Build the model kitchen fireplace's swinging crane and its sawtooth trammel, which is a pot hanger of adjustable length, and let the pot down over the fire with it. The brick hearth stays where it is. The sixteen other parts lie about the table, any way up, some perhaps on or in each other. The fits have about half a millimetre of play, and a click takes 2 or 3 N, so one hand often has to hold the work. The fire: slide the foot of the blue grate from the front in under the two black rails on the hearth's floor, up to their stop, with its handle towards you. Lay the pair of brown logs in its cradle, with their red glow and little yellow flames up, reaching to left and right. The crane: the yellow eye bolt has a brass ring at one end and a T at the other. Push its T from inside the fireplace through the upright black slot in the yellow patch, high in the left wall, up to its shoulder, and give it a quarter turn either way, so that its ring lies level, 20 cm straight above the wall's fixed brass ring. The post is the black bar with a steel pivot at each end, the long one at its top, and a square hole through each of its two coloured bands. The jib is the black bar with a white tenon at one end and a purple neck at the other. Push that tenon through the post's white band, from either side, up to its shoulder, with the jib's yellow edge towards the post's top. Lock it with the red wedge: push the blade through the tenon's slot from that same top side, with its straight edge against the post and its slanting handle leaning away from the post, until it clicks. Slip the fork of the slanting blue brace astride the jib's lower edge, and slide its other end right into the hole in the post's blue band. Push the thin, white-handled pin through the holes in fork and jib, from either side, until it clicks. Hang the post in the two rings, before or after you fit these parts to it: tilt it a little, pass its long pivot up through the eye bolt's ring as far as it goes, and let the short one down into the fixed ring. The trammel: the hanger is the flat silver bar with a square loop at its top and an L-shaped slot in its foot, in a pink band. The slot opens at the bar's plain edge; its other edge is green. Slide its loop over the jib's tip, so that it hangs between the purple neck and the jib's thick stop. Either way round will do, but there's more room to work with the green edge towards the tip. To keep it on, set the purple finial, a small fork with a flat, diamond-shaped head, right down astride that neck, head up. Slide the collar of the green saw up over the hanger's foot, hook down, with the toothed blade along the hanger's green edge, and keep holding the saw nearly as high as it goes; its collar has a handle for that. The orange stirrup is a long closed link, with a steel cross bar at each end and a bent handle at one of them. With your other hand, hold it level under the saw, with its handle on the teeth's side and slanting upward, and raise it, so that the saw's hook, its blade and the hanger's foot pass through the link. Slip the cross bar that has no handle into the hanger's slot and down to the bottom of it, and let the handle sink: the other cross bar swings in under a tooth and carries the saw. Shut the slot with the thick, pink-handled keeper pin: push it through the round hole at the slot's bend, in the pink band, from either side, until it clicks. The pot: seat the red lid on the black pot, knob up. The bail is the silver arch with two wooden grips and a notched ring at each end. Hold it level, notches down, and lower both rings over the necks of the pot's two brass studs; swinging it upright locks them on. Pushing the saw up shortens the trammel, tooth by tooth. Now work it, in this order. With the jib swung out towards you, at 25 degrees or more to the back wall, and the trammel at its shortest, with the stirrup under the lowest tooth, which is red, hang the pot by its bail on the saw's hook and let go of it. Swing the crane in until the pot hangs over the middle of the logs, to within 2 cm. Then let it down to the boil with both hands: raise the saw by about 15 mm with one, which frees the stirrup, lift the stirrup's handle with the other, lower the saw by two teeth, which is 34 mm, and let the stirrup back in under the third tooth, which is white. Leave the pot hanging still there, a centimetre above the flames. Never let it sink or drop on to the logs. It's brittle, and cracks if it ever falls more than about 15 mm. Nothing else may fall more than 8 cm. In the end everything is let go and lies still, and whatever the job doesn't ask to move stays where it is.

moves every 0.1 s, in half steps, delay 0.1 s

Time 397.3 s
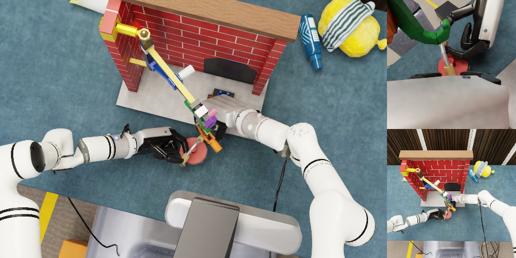C580 R508815302455567441442528577029e566722249 L496818287585480452548565559014e422731276

R494510489
R496508493498500500494
R497506495498500500494
R499504496500500500488
R499504496500500500491
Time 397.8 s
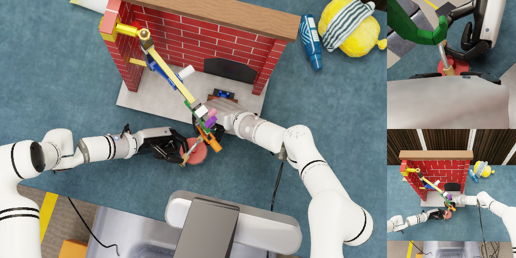C580 R506817301455567441442529576026e566723249 L496818287585480452548565559014e422731276

R499502496500500500480
R500500498500500500484
R500500498500500500488
R500500498500500500488
R500500498500500500488
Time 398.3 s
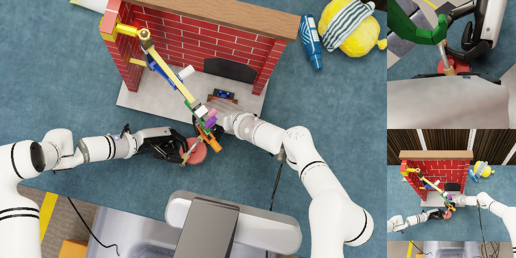C580 R506818301455567441443529577016e566723249 L496818287586480452548565559014e422731276

hold
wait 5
L500500500500500500514
hold
L498500500500500500512
L496504501500500502505
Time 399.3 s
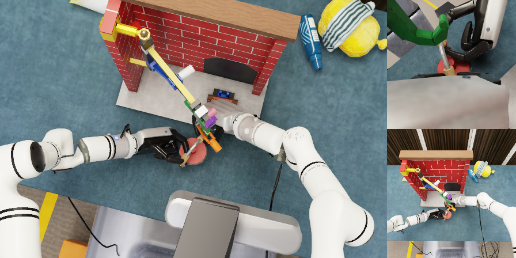C580 R506818300455567441443529577016e566723249 L496817287585480452548565559017e422731276

L492504502500500502513
L492506502500500502512
L478508511500500502508
L463512520
L454518523
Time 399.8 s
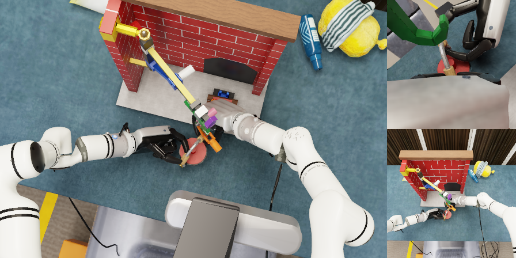C580 R506818300455567441443529577016e566723249 L494817288585479452549565558026e421731276

L453518522
L455508509507502505500
L456498494513504506500
L453476477522506506500
L448462463532506508500
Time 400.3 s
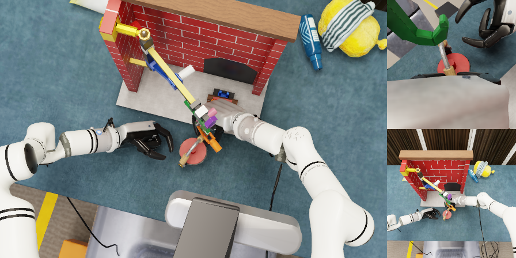C580 R506818300455567441443529577016e566723249 L484818290583486447550561562026e416731275

R500488518505504503490 L441454461540504504500
R500476539507510505490 L437456462541502500500
R499462557509516506490 L448472476536500499500
R500454563510520508490 L461486487530498498500
R500444559506520509490 L479500498522496498500
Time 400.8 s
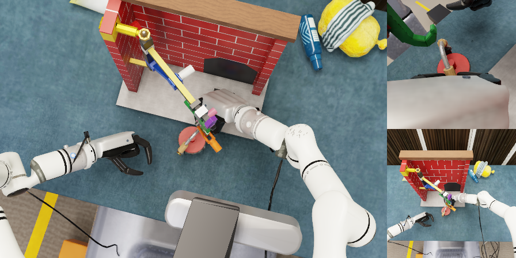C580 R506813308448568448448523582016e567722249 L472809281580509440554536577026e402720271

R502442553501518506490 L490508500516496499500
R499438527498512498490 L498508500506498499500
R499438504496508491490 L498504498
R504456487496502491490 L496506499
R506474480498500492490 L496506499
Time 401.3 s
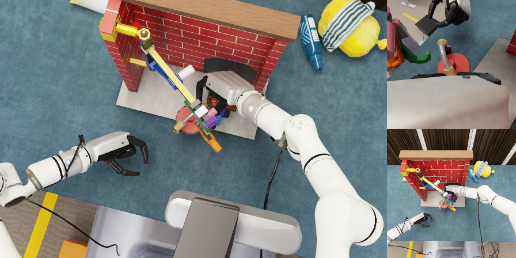C580 R506798315442567454458524587016e566711249 L470809281581513442553527580026e398723269

R507492486 L496506499
R501498494 L496506499
L495504497
L495504497
L495506497
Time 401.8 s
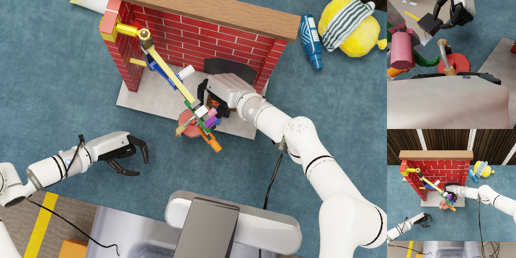C580 R507796313443568453459526587016e566706248 L470809281581513442553527580026e398723269

L496506499
L496506499
L495506497e491500494
L495506497e491500494
L494506499
L494506499
L494506499
L494506499
L494506499
L494506499
L494506499
L496504501
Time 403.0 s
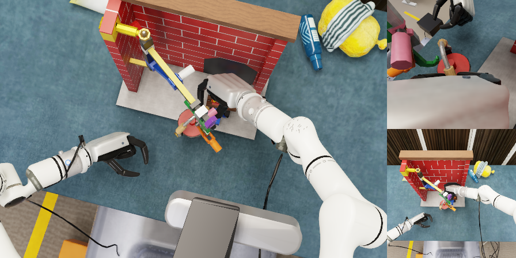C580 R507796313443568453459525587016e566706248 L470809281581513442553527580026e397723268

hold
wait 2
R502498500502498500490
R502498500504496499490
R505500495
R508502488
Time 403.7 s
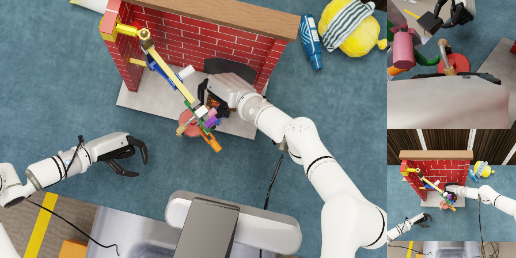C580 R507796313444569454458524587016e567706248 L470809281581513442553528580026e397723268

R510502488
R508500490
R508500490
R508500488
R510502488
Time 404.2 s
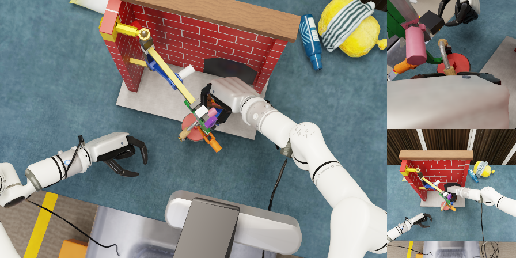C580 R509796310444569454457524587016e570706246 L470809281581513442553528580027e397723268

R506500491
R505506495
R502510498
R502516498
R499516496
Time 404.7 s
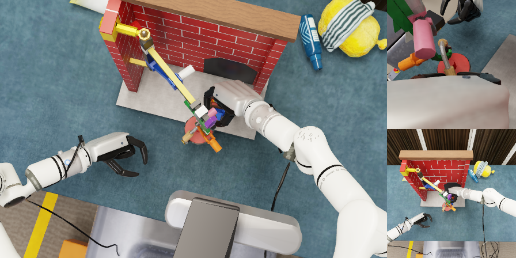C580 R511797309444569454457524587016e573707245 L470809281581513442553528580027e397723268

R500512498
R500510498
R500508500
R498508498
R498506498
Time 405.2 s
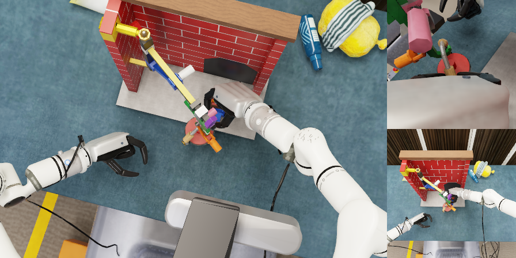C580 R511799309444569454458524587016e573709245 L470809281581513442553528580027e397723268

R498504498
R500504498
R500504498
R500504498
R500504498
R500504498
hold
R500500500
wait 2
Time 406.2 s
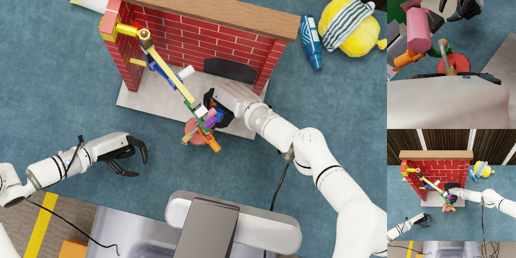C580 R511800309444569454457524587016e573709245 L470809281581513442553528580027e397723268

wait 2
R500500500500500500514
R498498500
R500498500500500502511
R500496502
R500494502500500502513
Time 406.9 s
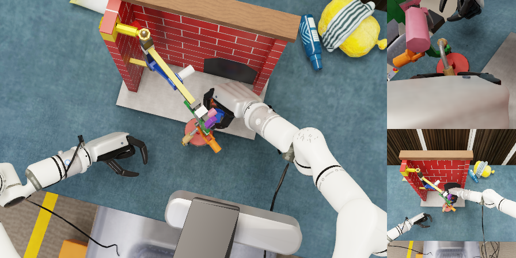C580 R511800309444569454457524587019e573709246 L470809281581513442553528580027e397723268

R498494502500500500513
R511482512500500500508 L507482507491496496513
R523468522 L517464513482494491513
R528462527 L530440527471490485509
R525466522 L538424535462488481505
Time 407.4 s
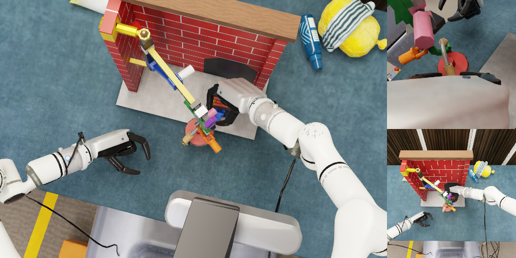C580 R514796311444568453457524587028e572707245 L472804283584503445551534579036e399720269

R514472499498500502500 L544414546453486479500
R508476480496502503500 L547410554444484474500
R508482447493506507500 L545414560444484474500
R516486427490510510500 L543420563446484474500
R540510433487516509500 L536432556453486477500
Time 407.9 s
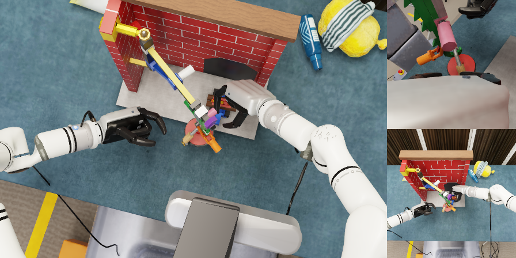C580 R517791306441566453458526587028e576702242 L483782297587460470549560564036e407710273

R555530450489518504500 L532442549457488478500
R573554475488522500500 L530452537464490483500
R576566493490522500500 L532458526473492487500
R566568501491518498500e520548490 L527468513484496493500
R551562500493516495500 L524476506495500497500
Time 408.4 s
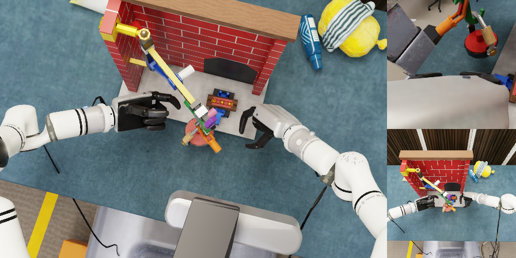C580 R533802297433560457472534590028e586706235 L490769308581441497553571547036e413706275

R529544500495508497500 L514488499
R518532498496506499500 L506494499
R506516499
R500504500
hold
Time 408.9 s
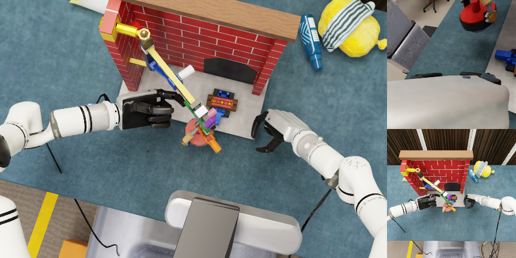C580 R539811297432560458479538590028e588712235 L493767309580441497554571546036e415704275

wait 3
L510492500
L520484500498500498500
L529478500
L529480500
L524482499
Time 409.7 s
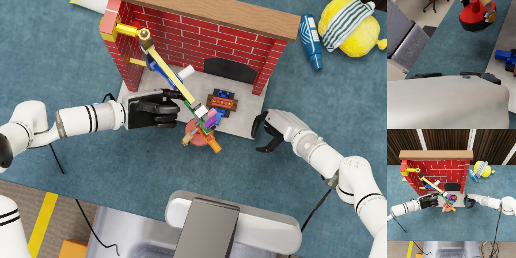C580 R539811297432560459479538590028e587712235 L497764309580440498554571545036e417702275

L520486500
L510492500500502500495
L504496501500502500495
L502498500500502500489
L504498499500500500491
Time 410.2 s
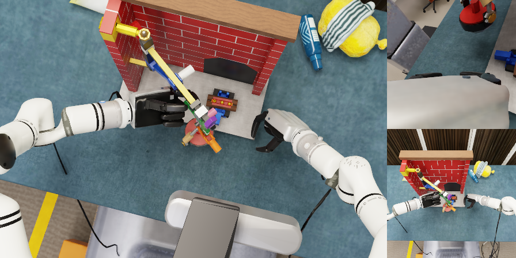C580 R539811297432560459479538590028e587712235 L500761309580440498555571545035e418700275

L504498497500500500487
L502498500500500500492
L502498500500500500480
L500500500502500500484
L500500500502500500488
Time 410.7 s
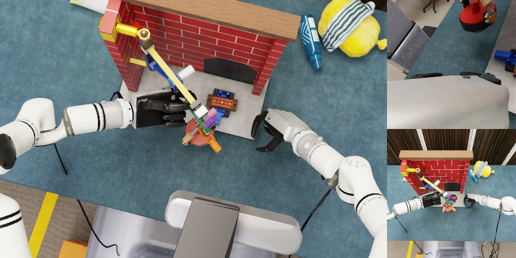C580 R539811297432560459479538590028e587712235 L501761309580440498555571545016e419700275

L500500500500500500488
L500500500500500500488
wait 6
L502500502500498500490
L505500505500494500490
L508500509498490500490
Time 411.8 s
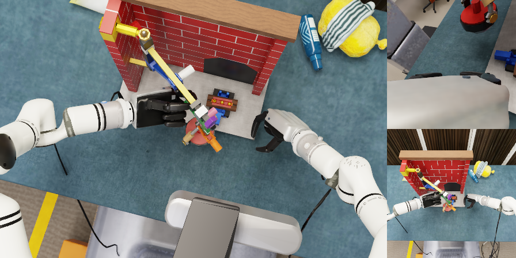C580 R539811297432560459479538590028e587712235 L501761309580440498554571546016e419699275

L512500510498488500490
L515500513500484500490
L518500517500482500490
L518500519498478498490
L518500521498476498490
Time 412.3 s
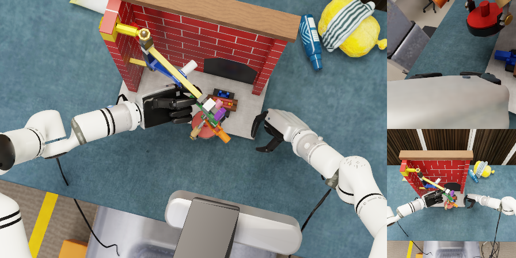C580 R539811297432560459479538590028e587712235 L504761312579440508548570553016e419699275

L521502522496476499490
L521502522496476499490
L519502523496476499490
L517500523496476499490
L517500523498476498490
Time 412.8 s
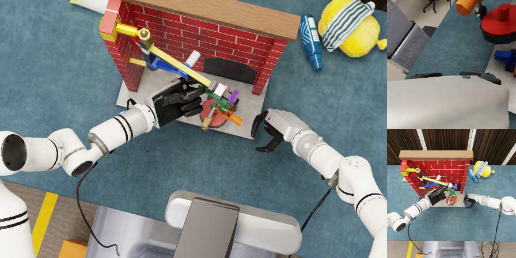C580 R539811297432560459479538590028e587712235 L508761318576440524537570561016e423699275

L515500524500476498490
L514500522500480498490
L512500518498482498490
L508500511498490500490
L508500509500492500490
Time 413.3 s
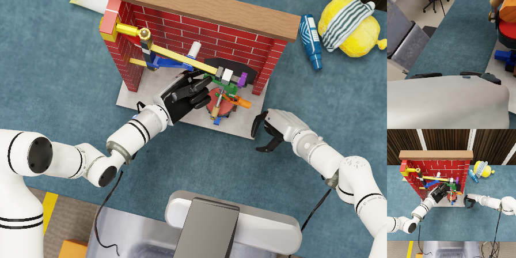C580 R539811297432560459479538590028e587712235 L511761324570440539524571566016e434699276

L506500511500490500490
L506500509500490500490
L506500509500492500490
L506500511500492500490
L504500509500492500490
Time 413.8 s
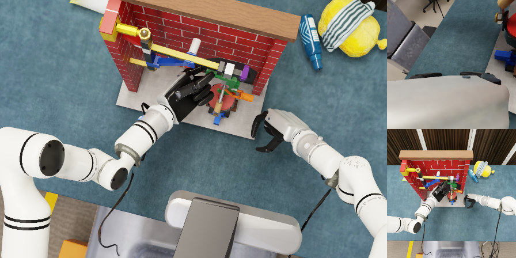C580 R539811297432560459479538590028e587712235 L512761327566440545518571568016e439699275

L504500507502492500490
L503500504
hold
hold
hold
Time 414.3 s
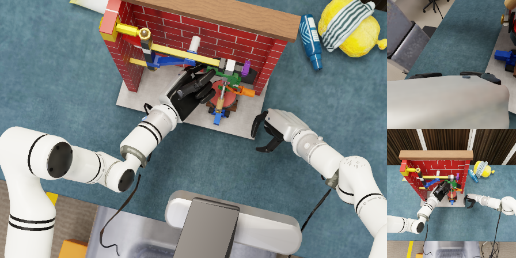C580 R539811297432560459479538590028e588712234 L513761328564440547516571569016e441699275

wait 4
R496490503495512505500
R493480505492522512500
R490468512488534521500
R489462516485546527500
R492458520482554530500
R492458520478558533500
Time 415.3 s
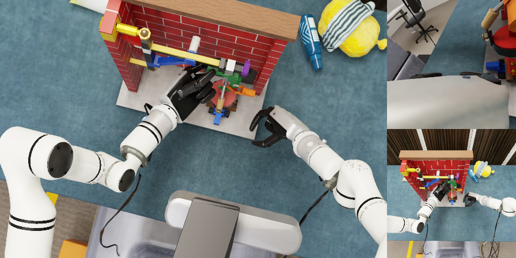C580 R536805300415546473495543590028e589709233 L513761328564440547516571569016e442699275

R494460522478558535500
R496464521478560535500
R500468520478560535500
R502472518478560535500
R501478516478560535500
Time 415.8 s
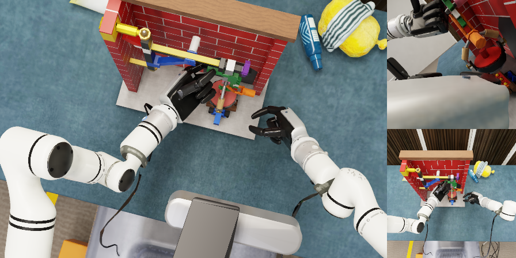C580 R535794307403512523525565572028e593710228 L513761328564440547516571569016e442699275

R500482512478560535500
R500486510478558535500
R502492508478558535500e498524502
R501496504478558535500
R496498501480556533500
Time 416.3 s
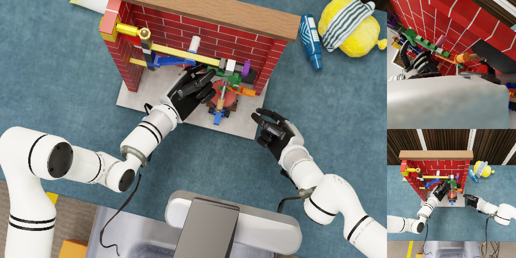C580 R537790311431492572531587539028e595718225 L513761328564440547516571569016e442699275

R492500502480556533500
R490504500478556533500
R488508500482550530500
R486508501483544528500
R487510505486536523500
